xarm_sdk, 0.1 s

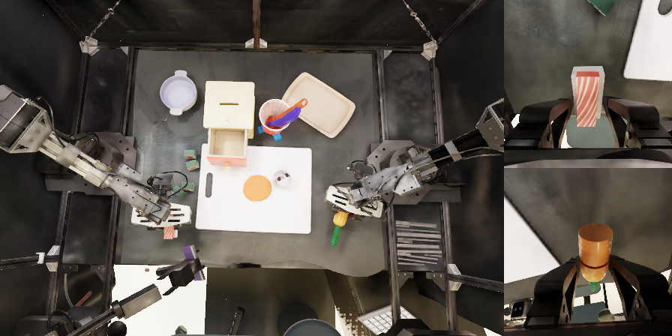R -140 -277 61, -21 5 -98, -30 -95 1, 34. L -194 226 79, -20 0 -98, 6 -100 -1, 34. Camera -201 -18 1019, 20 1 -98, 3 -100 -1
right.set_servo_cartesian([-139.6, -277.3, 61.4, 179.3, 12.7, -17.5])
right.set_gripper_position(499)
left.set_servo_cartesian([-193.9, 226.3, 79.2, -179.5, 11.5, 3.4])
left.set_gripper_position(509)

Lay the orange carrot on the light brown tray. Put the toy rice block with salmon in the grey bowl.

right.set_servo_cartesian([-116.5, -279.0, 62.4, 179.0, 12.3, -24.8])
right.set_gripper_position(0)
left.set_servo_cartesian([-170.3, 227.8, 91.6, -179.5, 11.4, 3.7])
left.set_gripper_position(0)
